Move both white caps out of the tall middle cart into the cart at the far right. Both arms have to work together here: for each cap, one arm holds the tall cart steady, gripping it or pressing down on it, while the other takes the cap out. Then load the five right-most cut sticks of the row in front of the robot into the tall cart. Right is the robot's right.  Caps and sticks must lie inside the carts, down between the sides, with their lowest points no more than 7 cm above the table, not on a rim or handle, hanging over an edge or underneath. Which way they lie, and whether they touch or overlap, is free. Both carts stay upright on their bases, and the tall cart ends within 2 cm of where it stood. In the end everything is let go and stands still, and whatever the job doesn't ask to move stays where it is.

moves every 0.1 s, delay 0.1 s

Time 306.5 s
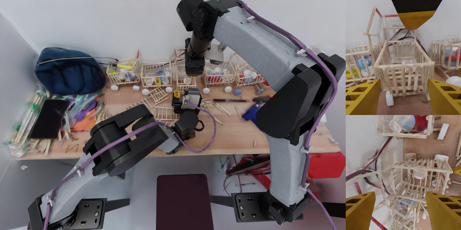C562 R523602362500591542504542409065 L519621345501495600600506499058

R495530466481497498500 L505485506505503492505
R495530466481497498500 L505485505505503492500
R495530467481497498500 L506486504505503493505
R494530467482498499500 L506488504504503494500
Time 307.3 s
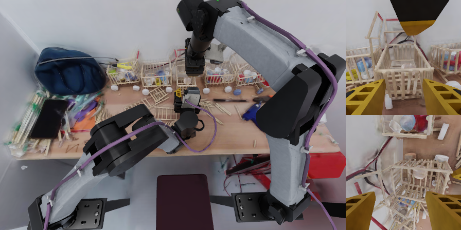C562 R523602362500591542504542409065 L519619345501493600600503499046

R494529467482498499500 L505492503502503496500
R494531468482498499500 L505493503502503496505
R494532467481497498500 L505494503502502496505
R495532466481498498500 L504494503502502496500
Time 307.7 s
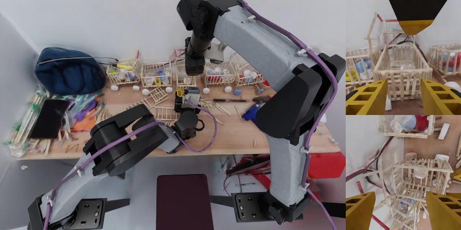C562 R523601362500591543504543410065 L520619345502493600600503498039

R495532466481498498500 L504494503502502496505
R495532467481497498500 L503495502501502497500
R495532467481498498500 L503496502501502497505
R495532467481498498500 L503496502501502497505
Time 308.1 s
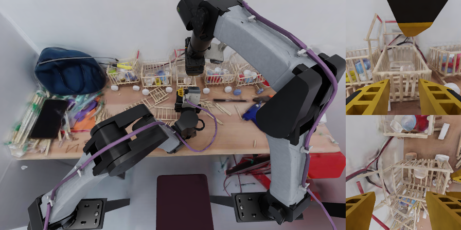C562 R523601362500591543504543410065 L520618345502493600600502498034

R494532467481498498500 L503496502501502497500
R494532467481498498500 L503496502501502497505
R494532467481498498500 L503495502501502497500
R494532467481498498500 L502496502501502497505
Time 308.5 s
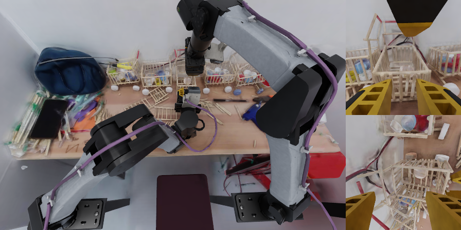C562 R523601362500591543504543410065 L520618345502492600600502498027

R494532467481498498500 L501496502501501498505
R495530469482498499500 L501496502
R496524473485498500500 L500496502501500498505
R497515477488498500500 L500496502
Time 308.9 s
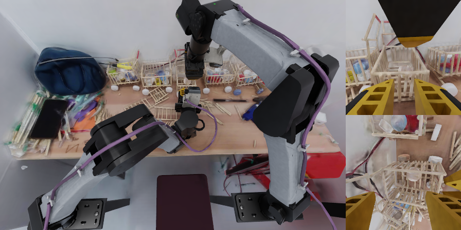C562 R523606360501593536505536407065 L520618345503492600600502497021

R498511479490499500500 L500496502501500498505
R498511479490499499500 L500496502501500498505
R498511479490499499500 L500496502
R498511480491499499500 L500497502501500498505
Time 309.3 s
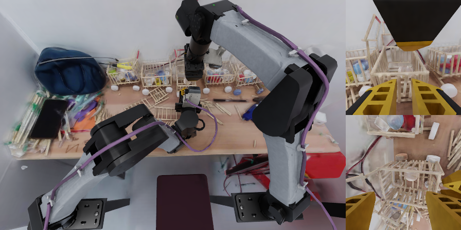C562 R523607359501594535505535406065 L521618346503492600600501497015

R498510480491499500500 L500498502
R498510481491499500500 L499499501501500499505
R497510481491499500500 L499500501500500500505
R498510481491499500500 L499501501
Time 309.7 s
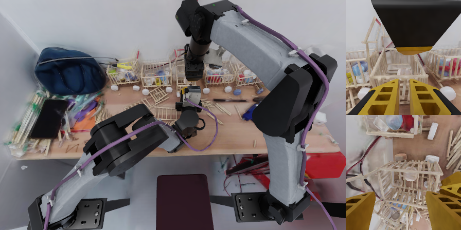C562 R523607359500594535505535406065 L521617346503491600600499497008

R498510481491499499500 L499502501500500500505
R498510481491499499500 L499502501
R498510481491499499500 L499502501500500500505
R498510481491499499500 L499502501500500501505
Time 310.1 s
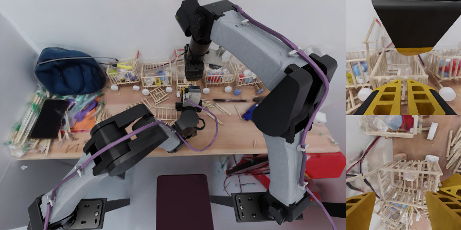C562 R523607359500594534505534406065 L521617346503491600600499497002

R498510481492499500500 L499502501
R497509483492499500500 L499502501500500501505
R497509485493498500500
R497508485493498499500
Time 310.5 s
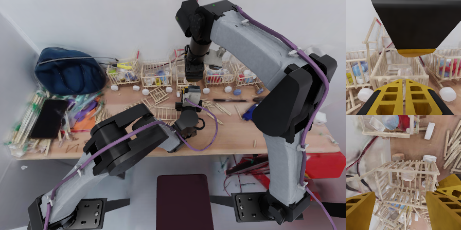C562 R523607358500594533505533406065 L521617346503491600600499497000

R498508485494498499500
R498508485494499499500
R498508486494499499495 L499501499499499501508
R498508486494499499495 L499500498498497501500
R498508486494498499495 L499500495497495502500
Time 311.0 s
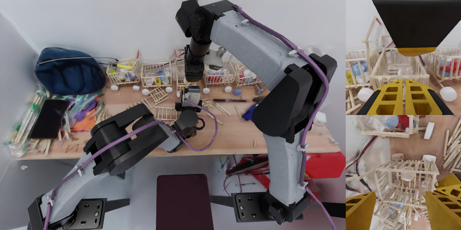C562 R523607358500595533505533406061 L521617346503491600600499497000

R498508486494499499495 L499499493496493502500
R498508486494498499495 L498499493496492503500
R498508486494498499495 L498498493496492503500
R498508486494498499495 L499497493497493502535
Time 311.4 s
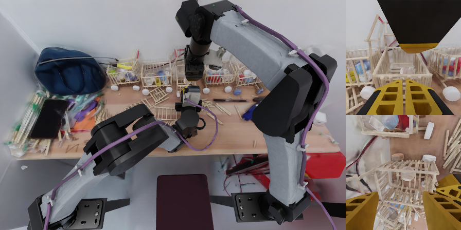C562 R523607358500595533505533406056 L520618346500492600600500500000

R498508486494498499495 L499496494498495502535
R498508486494499499495 L499495495498496501519
R498508486494499499495 L499496496498496502500
R499507488495499499495 L499496496498496502500
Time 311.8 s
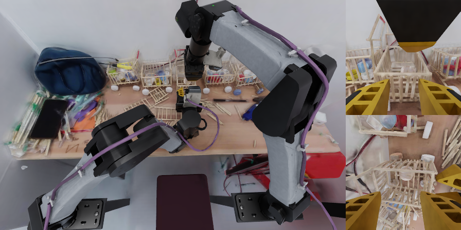C562 R522608357500595531505531405049 L520618346497493600600501503035

R500506491496499499495 L499496496498497502500
R501506492496500499495 L500496496498497502500
R501505492496500499495 L500496496498497502500
R501504493497500499495 L500496496498497502500
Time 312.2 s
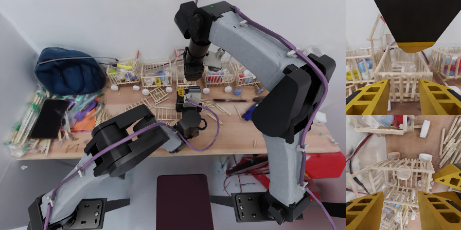C562 R522608356500595530506530405041 L520618346497493600600501503035

R500504493497500500495 L500495496499497501500
R500504493497500500495 L500495496499497501500
R500504493497500500495 L500494496
R500504494497500500495 L500494496
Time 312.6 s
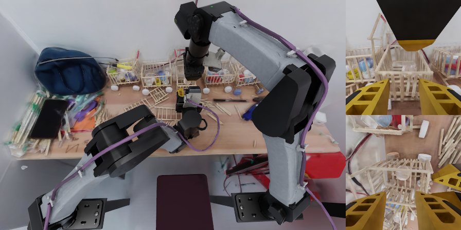C562 R522608356500596530506530405034 L519618345496494600600501504035

R500503494497500500495 L501494497
R500503494497500499495 L501494497
R500503494498500499495 L501494497
R500503495498500499495 L501495497
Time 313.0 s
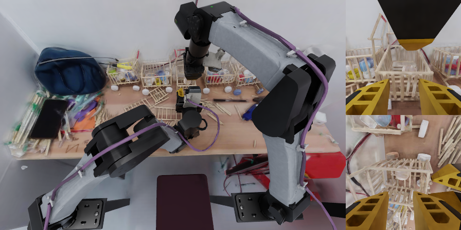C562 R522608356500596529506529405027 L519618345496494600600501504035

R500503495 L501495497
R500503495 L500494497
R500503495 L500494498
R500503495 L500494498
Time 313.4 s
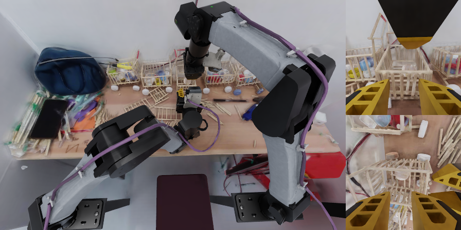C562 R522608356500596529506529405024 L520618345495494600600501505035

R500503495 L500494498
R500503495 L500494498499499501535
R500503495 L500494498499499501535
R501503495 L500493498500499500518
R501502496 L500492499
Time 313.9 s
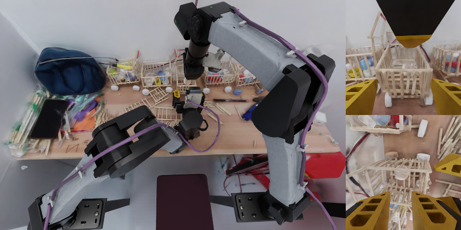C562 R522609355500596529506529404024 L520619345495495600600503505070

R501501497 L500492499
R501499498 L500492499
R501499498 L500491499501500499524
R501499499 L500491499500500499523
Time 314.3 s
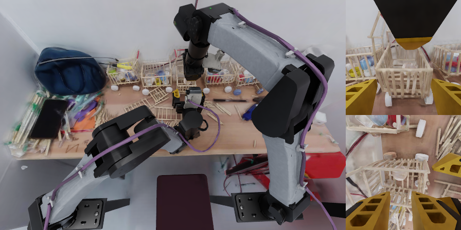C562 R522609355501596528506528404024 L520619345495495600600503505082

L500491499501500499512
L500492499
L500491499
L500491499
L500491499
